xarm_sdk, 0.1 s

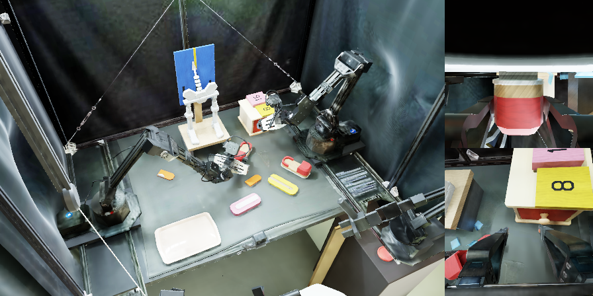R 148 -249 108, 73 18 -66, 13 -98 -13, 49. L 72 -98 36, 62 -71 -33, 76 65 0, 49. Camera -826 349 1153, 63 -26 -73, -38 -92 0
right.set_servo_cartesian([147.5, -248.9, 107.6, -168.8, -47.9, -0.9])
right.set_gripper_position(667)
left.set_servo_cartesian([71.7, -98.5, 35.7, -179.6, 70.5, 131.2])
left.set_gripper_position(676)

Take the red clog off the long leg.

right.set_servo_cartesian([149.4, -263.6, 94.2, -175.3, -46.7, 1.3])
right.set_gripper_position(674)
left.set_servo_cartesian([71.7, -98.5, 35.7, -179.7, 70.5, 131.0])
left.set_gripper_position(412)
